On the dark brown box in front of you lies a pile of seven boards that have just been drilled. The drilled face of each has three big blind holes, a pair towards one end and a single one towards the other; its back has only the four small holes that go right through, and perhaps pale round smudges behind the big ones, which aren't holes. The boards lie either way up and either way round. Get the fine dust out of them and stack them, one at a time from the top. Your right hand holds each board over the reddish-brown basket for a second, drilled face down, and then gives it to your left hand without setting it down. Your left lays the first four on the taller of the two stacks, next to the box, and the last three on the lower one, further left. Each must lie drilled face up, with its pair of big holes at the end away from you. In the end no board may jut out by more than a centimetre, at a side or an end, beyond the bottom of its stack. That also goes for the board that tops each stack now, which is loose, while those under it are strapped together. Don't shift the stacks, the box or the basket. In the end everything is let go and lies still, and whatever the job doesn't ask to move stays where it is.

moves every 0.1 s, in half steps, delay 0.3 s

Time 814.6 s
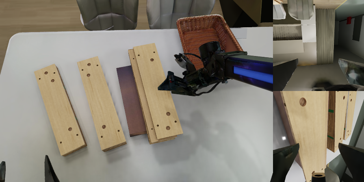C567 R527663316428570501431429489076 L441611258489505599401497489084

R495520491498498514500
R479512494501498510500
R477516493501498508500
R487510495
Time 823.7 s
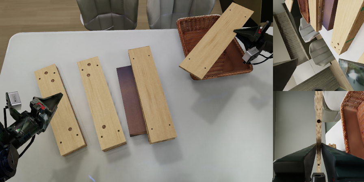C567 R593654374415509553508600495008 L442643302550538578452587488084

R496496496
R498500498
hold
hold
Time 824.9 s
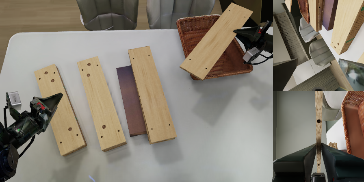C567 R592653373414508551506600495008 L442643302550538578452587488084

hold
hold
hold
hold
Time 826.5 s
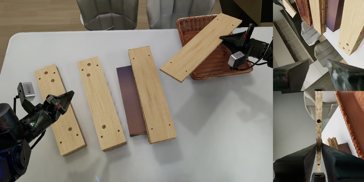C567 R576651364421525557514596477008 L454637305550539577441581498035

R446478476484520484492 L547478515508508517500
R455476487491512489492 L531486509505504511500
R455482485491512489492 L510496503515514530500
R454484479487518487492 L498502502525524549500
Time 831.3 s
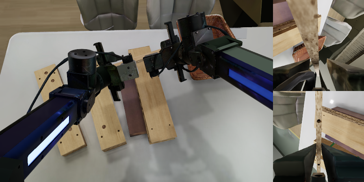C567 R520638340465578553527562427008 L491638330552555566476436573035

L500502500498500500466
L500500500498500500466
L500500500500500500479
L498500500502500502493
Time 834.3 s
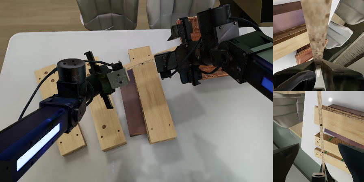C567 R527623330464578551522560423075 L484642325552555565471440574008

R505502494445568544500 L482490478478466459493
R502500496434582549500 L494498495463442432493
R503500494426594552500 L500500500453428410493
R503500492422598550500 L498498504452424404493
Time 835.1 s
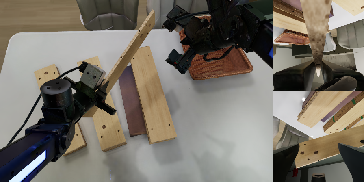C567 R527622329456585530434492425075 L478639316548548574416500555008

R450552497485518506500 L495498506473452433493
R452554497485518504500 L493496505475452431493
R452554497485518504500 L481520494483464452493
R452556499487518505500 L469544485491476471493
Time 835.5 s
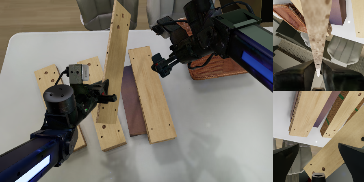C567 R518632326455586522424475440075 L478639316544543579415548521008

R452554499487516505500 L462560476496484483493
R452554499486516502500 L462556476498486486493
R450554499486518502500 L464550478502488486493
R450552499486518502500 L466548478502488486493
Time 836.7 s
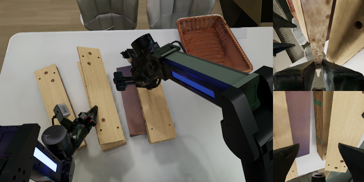C567 R491663321452587507414455475075 L466666303538538585448584486008

R499518506 L492512503504496502493
R501518506 L494512503
R501516506 L494514501
R504516504 L494514501
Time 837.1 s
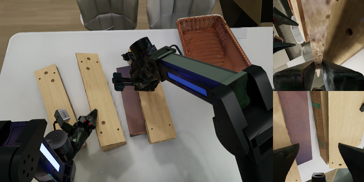C567 R490667321451587504414453483075 L465670303537536585454587483008

R504516504 L494514501
R504512502 L494506501
R504506504 L494502501
R504502504 L494500501
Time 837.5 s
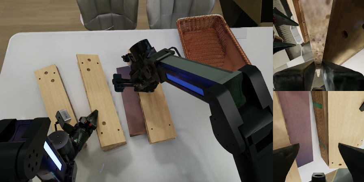C567 R490670321451587504414452483075 L465673303537536586454587483008

R504502504 L494500501
R504502504 L494500501
R504502504 L494500501
R504502504 L494500501
R504502504 L496500500
R502502502
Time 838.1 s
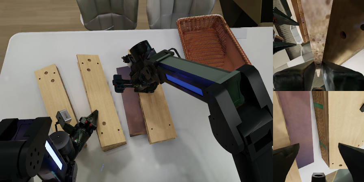C567 R490671321451587504414453483075 L465674303537536586454587484008

hold
hold
hold
hold
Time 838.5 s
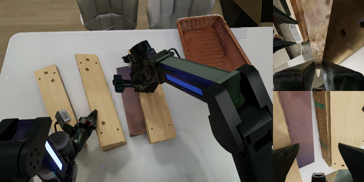C567 R490671321452587505413453483075 L464674303536535586452587484008

L500506498
L502512498
L502512498502500500493
L502506500
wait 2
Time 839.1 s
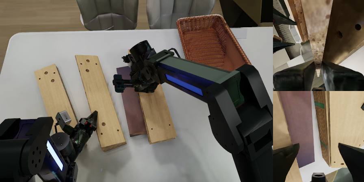C567 R490671321452588505413453483075 L464675302535536587452586484008

hold
R504504500 L502506502500500500540
R506508503 L500510500500500500540
R522506504 L500510498498500500540
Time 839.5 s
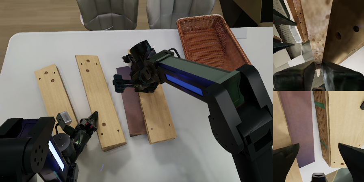C567 R490671321452588505413453483075 L464675302535535587452586485008

R535504508 L498510496496500500530
R543500511 L500512498490500515516
R549502509 L502516498485498529507
R555506512 L500520496480498540500
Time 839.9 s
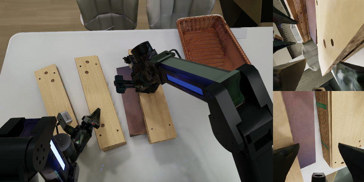C567 R491672321451587505414453482075 L465676303536533587452587487055

R555512510 L501526492477498542500
R542490507501502494500 L478528484480498532500
R532468503499504492500 L454526475484498520500
R547468511494500503500 L454526481486498515500
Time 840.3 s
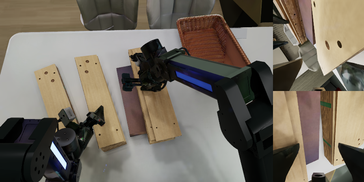C567 R497671323449586504415450481075 L466675304529543585438577483066

R564474523490498519500 L471522493488500515500
R566482523487494527500 L484524496489500513500
R568488521485492527500 L484528514489500513500
R565486517485490529500 L482530534489498513500
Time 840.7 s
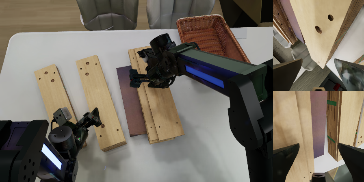C567 R504667325449586504415450482075 L459677303521551583428566478066

R557484512485490531500 L482532538487498511500
R559498514484492535500 L486528535487498507500
R553510512484492538500 L490524535488498503500
R532510501487494529500 L492520519488498501500
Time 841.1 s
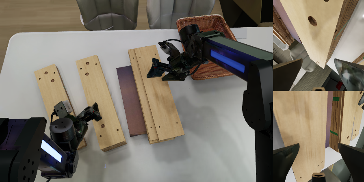C567 R519665331436576496425436486075 L457679309518553583423560478066

R501516492492496521500 L498520502488498501500
R477518491496496518500 L503520490490498501500
R477524493496498518500 L509516493492498499500
R476516495499500512500 L507516493492498499500
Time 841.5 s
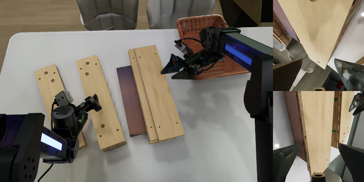C567 R528668334424564489437423489075 L456679316517555582422558477066

R476504497501500508500 L505516494492498499500
R474500497 L503516492492498499500
R476496497 L503516492492496499500
R480496498 L503518490492496499500
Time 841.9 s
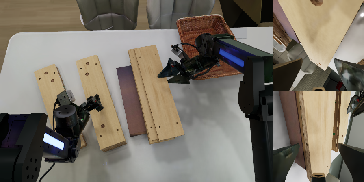C567 R525673333420559487442419490075 L458680317517555582422558478066

R482496498 L503518492492496499500
R486492498 L501516492492498497500
R492490499 L503512492492498497500
R496490500 L507510493492500497500
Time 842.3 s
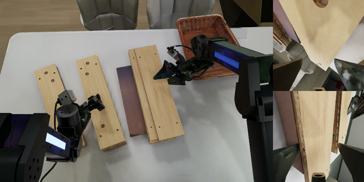C567 R521675332420559487442419489075 L459680317516555582421557477066

R496488500 L505510492492498499500
R496488500 L503510492492498499500
R496488500 L503512492492498497500
R498490500 L501512492492500497500
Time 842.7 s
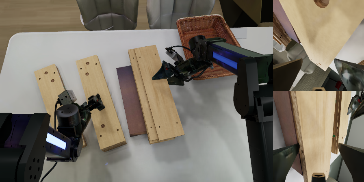C567 R520675332420559487442419489075 L459680317516555582422557476066

R498494500 L501512492492500497500
L503512492492500497500
L503512492494500497500
L501508494
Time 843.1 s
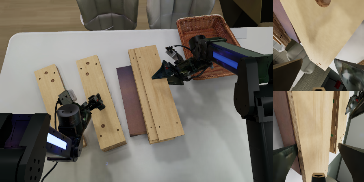C567 R520674332419557487444418489075 L459680317515556581422557476066

L500504498
L500504498
L498504498
hold
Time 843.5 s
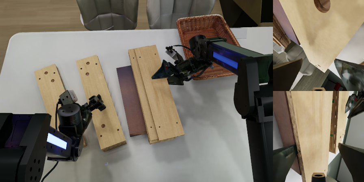C567 R520674332419557487444418490075 L460681316516557580422558475066

hold
hold
R506478501500500500460 L485486494
R510456503500500500460 L469472487500502496500
R508456503500500500460 L460454482501504490500
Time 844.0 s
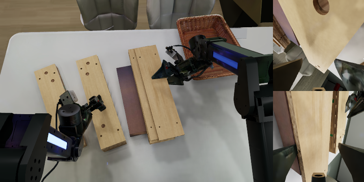C567 R520674332419557487444418490075 L460681316516558580422557474066

R502468502500498500460 L460448478503506486500
R496482500500498500469 L471440475504508480500
R492486497502500500486 L475436471505510476500
R496496498500500498492 L486456482502508482500
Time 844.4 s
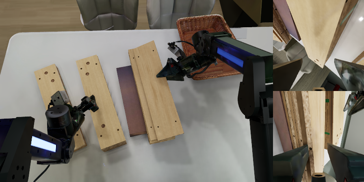C567 R521668332419557487444418490022 L454675314520557580425561475066

R498494500498500500492 L486456480502508482500
R496492500498500500492 L483446474500508478500
R496492498 L484454482502506482500
R496480498 L484456480502506482500
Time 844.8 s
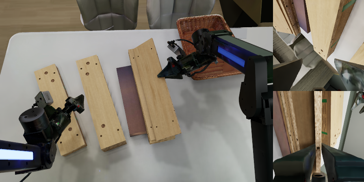C567 R520666332419557488444418489008 L449665310530552580432571480066

R496466500 L483450472502510478500
R494470499 L484456480504508482500
R513450509501504506492 L484454480502506482500
R534430518501506508492 L483446472501508476500
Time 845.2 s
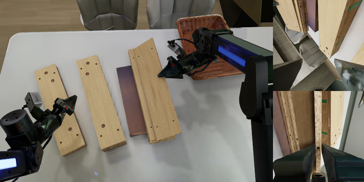C567 R521665332419558487443418489008 L446656306539546580440579483066

R553434532500512514492 L486454480502506482500
R562452541502518518492 L495482489501504492500
R555476534502516518492 L504498496
R552488536502516520492 L504498498
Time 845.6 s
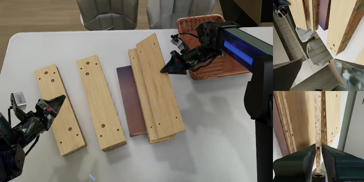C567 R524657334419557489444418490008 L442646303547539579450586487066

R548490537502516522492
R556492542501520524492
R535490528502514518492
R537490530502514518492
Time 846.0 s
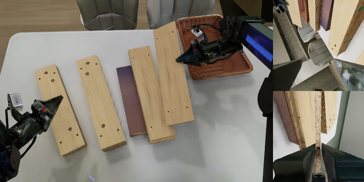C567 R537653342414551500449414495008 L442645302549538578452587487066

R542488537504514521492
R556490544503518525492
R541492529502514518492
R541490529502514518492
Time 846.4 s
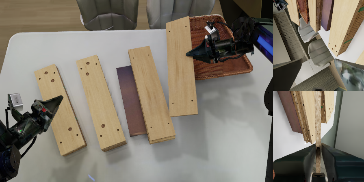C567 R546654348411544510455411499008 L442645302549538578452587488066

R544488537504514521492
R554490544503518525492
R537492528502512518492
R543488531504514519492
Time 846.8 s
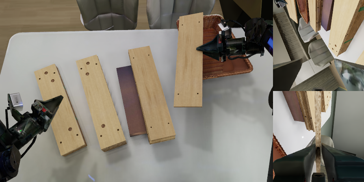C567 R556654354409537519462407502008 L442645302549538578452587488066

R550486538506516521492
R558488544508518523492
R539490528504510519492
R541486531504510519492
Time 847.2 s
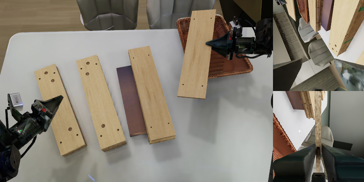C567 R565655360409530530470405506008 L442645302549538578452587488066

R549486533504514521492
R554488540508514521492
R541488529506510515492
R534486522506506515492
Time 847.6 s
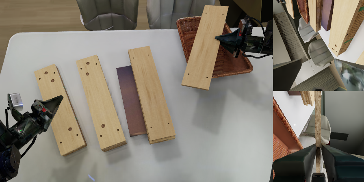C567 R575655367411523539479403508008 L442645302549538578452587488066

R530488519505506513492
R524492519505504513492
R523496515505504511492
R519494512505502509492
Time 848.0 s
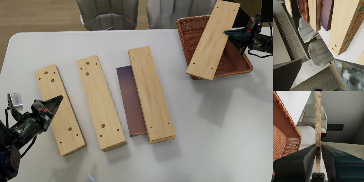C567 R584654373414514549488401507008 L442645302549538578452587488066

R515492510506502505492
R513494507
R513494507506502503492
R513496507504502504492
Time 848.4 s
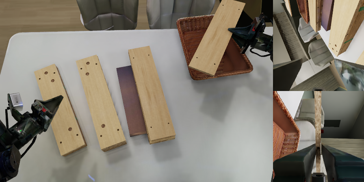C567 R588655376415510552492401508008 L442645302549538578452587488066

R513498507504502504492
R510498505
R504494502
R500494500
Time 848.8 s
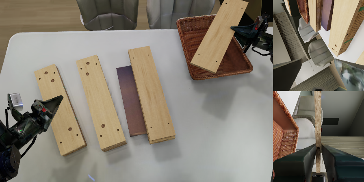C567 R590654377416508554495400507008 L442645302549538578452587488066

R500496500506498499492
R500496500506498499492
R500496500506498499492
hold
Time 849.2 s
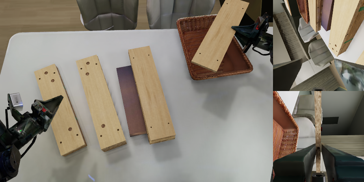C567 R591654378417508555496400508008 L442645302549538578452587488066

hold
hold
hold
hold
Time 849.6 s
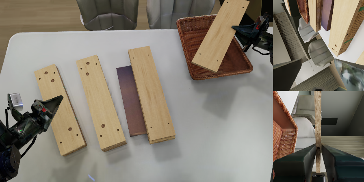C567 R591654378416507554496400506008 L442645302549538578452587488066

hold
hold
hold
hold
